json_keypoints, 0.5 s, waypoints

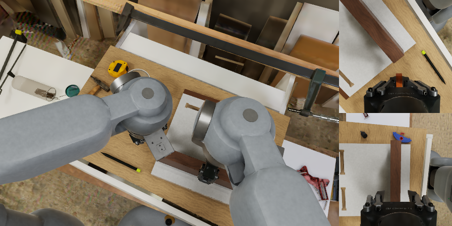R 305 -21 537, 0 1 -100, -100 -6 0, 56. L 326 147 482, 10 5 -99, -81 58 -6, 14. Camera 167 18 1161, 34 15 -93, 42 -91 0
{"right": {"points": [305.4, -22.1, 657.4, 342.6, -18.7, 537.2, 267.2, -23.5, 537.5]}, "left": {"points": [314.1, 141.9, 600.8, 312.6, 157.2, 480.6, 340.1, 137.5, 482.5]}}

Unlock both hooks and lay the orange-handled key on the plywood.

{"right": {"points": [305.6, -22.1, 658.3, 342.8, -17.9, 538.2, 266.8, -22.9, 538.5]}, "left": {"points": [303.9, 156.6, 548.9, 309.2, 173.5, 429.8, 324.9, 161.1, 430.4]}}
